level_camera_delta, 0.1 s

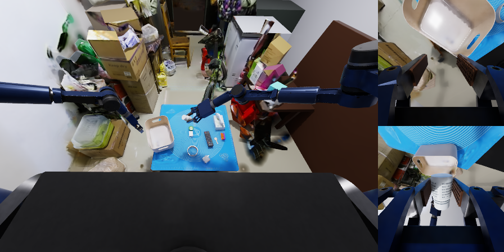R -1 620 455, -74 68 -2, 20 18 -96, 35. L -336 703 427, 9 100 3, 79 -5 -61, 54. Base. Camera 947, 1 84 54, 100 -1 0

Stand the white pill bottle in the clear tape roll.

R500500500500500500494 L500500500500500500502 B499490488
